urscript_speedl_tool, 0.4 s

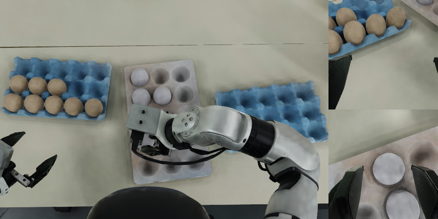R -37 652 179, -57 81 11, 23 3 97, 47. L -255 624 151, 49 47 73, 83 -1 -55, 81. Camera 725, 0 94 35, 100 0 0

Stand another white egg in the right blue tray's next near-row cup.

speedl(in_tool([-0.028, 0.001, 0.044, 0.00, 0.00, 0.00]), a=5) # right
rq_move(112) # right
speedl(in_tool([0.000, 0.000, 0.000, 0.00, 0.00, 0.00]), a=5) # left
rq_move(0) # left
